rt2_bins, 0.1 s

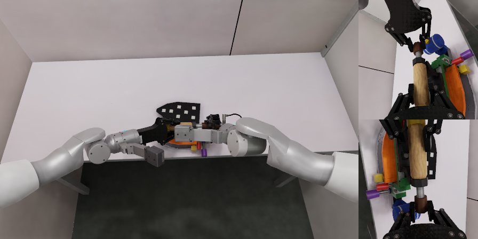R 505 -92 146, 56 26 -79, 81 2 58, 21. L 501 9 145, 41 -85 -32, -63 -1 -78, 25. Camera 147 -7 867, 47 1 -88, 0 -100 -1

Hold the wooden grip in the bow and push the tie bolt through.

0 127 128 128 129 113 127 255 127 127 128 128 128 127 255
